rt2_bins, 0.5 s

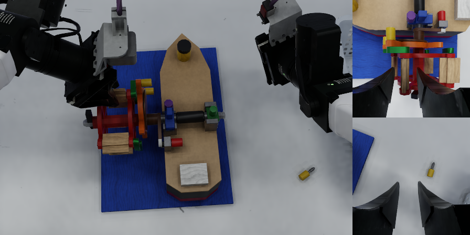R 446 -181 87, 76 28 -59, 44 -89 14, 29. L 323 108 170, 2 -75 -67, -99 -9 7, 32. Camera 4 4 860, 37 0 -93, 2 -100 1

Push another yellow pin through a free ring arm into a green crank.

0 137 114 121 138 145 102 164 94 126 131 128 128 128 155
